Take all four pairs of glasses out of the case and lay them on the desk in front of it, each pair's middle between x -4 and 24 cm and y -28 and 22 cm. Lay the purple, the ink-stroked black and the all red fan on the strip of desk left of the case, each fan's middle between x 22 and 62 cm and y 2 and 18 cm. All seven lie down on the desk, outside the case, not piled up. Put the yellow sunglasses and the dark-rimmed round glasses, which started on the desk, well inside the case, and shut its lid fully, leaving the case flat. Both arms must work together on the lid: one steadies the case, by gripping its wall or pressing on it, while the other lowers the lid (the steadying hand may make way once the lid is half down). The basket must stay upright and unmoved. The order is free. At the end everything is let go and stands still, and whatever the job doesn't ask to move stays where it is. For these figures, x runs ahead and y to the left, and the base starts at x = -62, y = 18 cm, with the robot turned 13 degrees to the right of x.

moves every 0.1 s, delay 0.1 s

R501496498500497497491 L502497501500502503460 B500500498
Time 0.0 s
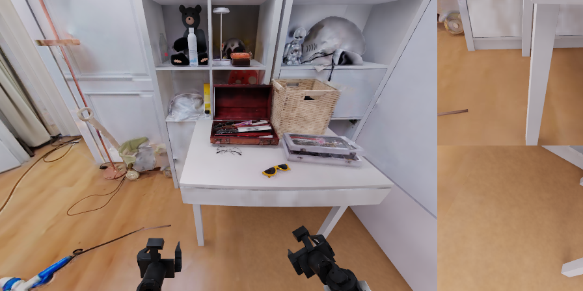C533 R573659327497562578588464532090e582651179 L452656326498536593600502501089e456647167 E500533

R500493496500495495491 L504491503500504507460
R504485494501491489495e525495498 L507487505501508512460
R504481492501488486500e532493497 L509483506501511515480
R504479491502487486500 L510480507501512517500
R505479491502487485500 L509478508501511518500
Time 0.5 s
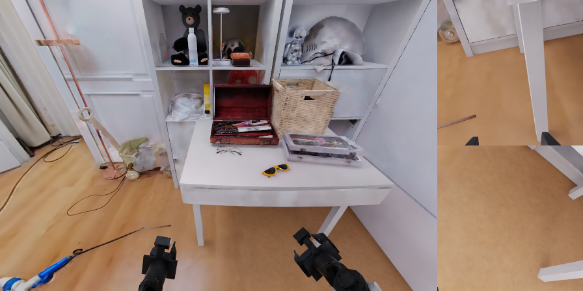C533 R575651323496562578574449544080e593648178 L456653327504538592597522486033e444646169 E500533

R505479491501487485500 L510479507501511517500
R504479491501486485500e534488501 L510479507501512517500
R505478491501486484500e528488500 L509479508501512517500
R504479490501488486500 L508479508501511517500
R503477489500487486500 L509479508502511517500
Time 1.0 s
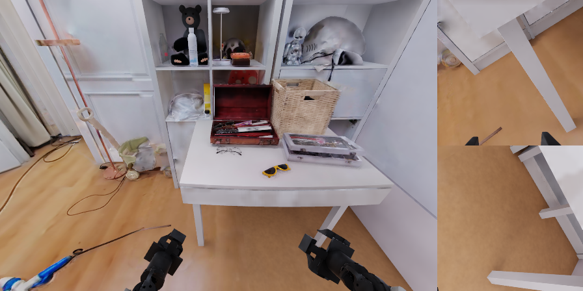C533 R577641318494562578546432557080e613641178 L461646329512542590581548467033e422643178 E500533

R506475489500486485500 L510479508502512517500
R508470489498487485500e539479511 L509479508501512517500
R508469487496487485500e537479515 L508478508501511517500
R503479493499492492500 L504482507502506511500e483495521
R503478494497494494500 L504483506503506509500e490497516
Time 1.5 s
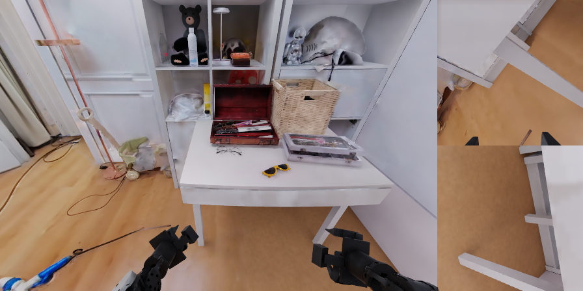C533 R581627312493566575516427566080e632631183 L466640331517546587557567453033e403638192 E500533

R505475489492494494500 L508486505502507509500
R506468490493493493500e527485528 L511488503500508509500
R509463493494495493500e526485533 L504480508502506511500
R505468488490496495500 L506479508502507512500
R506465490491496495500 L509481506500508511500e488493529
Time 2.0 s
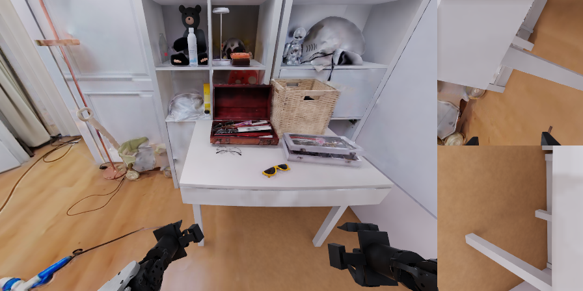C533 R583616304493580559503441580080e645622195 L470637332520551584539574446033e395633203 E500533

R509462493493496494500 L507477509500507511500e492495532
R507465490490495494500e543445538 L511475510499506509500
R507465489490496494500e545435534 L515476508498507509500
R511458485487495492500e549415535 L514467512495507512500
R513450480483494491500e550393534 L518460514491507513500e500486578
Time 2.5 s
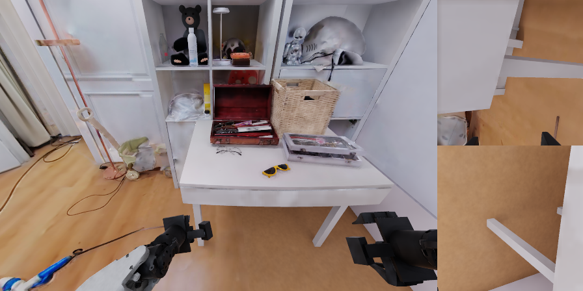C533 R586602299496588547494452588080e660604210 L474631334520560577520575437033e389629220 E500533

R513453483486495492500e544394526 L525455515485505511500e513488594
R511458484486496492500e536401519 L531448517481503510500e531493606
R508468487488497494500e527418514 L529452515483502508500e537499594
R504478490491497495500e518436509 L533446516479501508500e544492607
R503487495495499497500e510452500 L537441517476500507500e547475610
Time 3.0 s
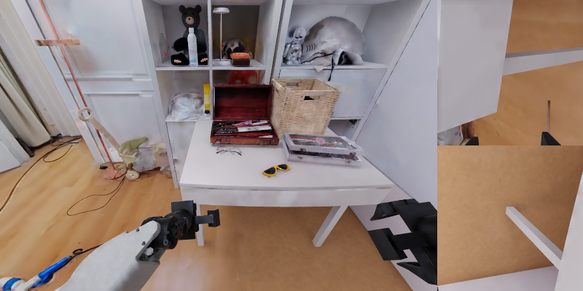C533 R590589295501593536486464592080e670580215 L479624336516573566509566425033e392625240 E500533

R501498498497500498500e503467492 L534446515478500506500e542467592
R500503498 L536442517478504504500e533448589
R500499498 L531452515483502503500e529452568
R499495498 L524465511487500503500e525460547
R500495499e500471486 L518475508492497503500e522470525
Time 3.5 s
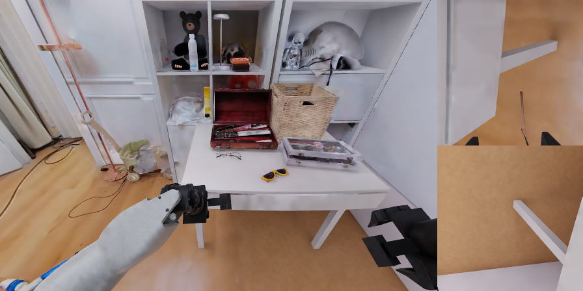C534 R590597296503594535485466593080e671573214 L486620340512588547505547412033e399624259 E500533

R499496498e500468487 L519472511494502500500
R500498498 L513479504494502500500
R500499497 L504483505497499501500
R500496499 L500483505500495503500
R501494500 L506488499498497502500
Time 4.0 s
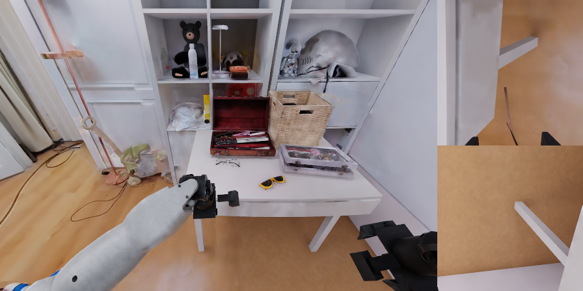C534 R588610293502594535484466593080e670576208 L488627340509590542506541409033e404624263 E500533

R502496499 L515483502492503500500
R502495500 L513480504493502500500
R501497502 L506478508498499501500
L502482506501495502500
R500502499e495482490 L512482503495501500500
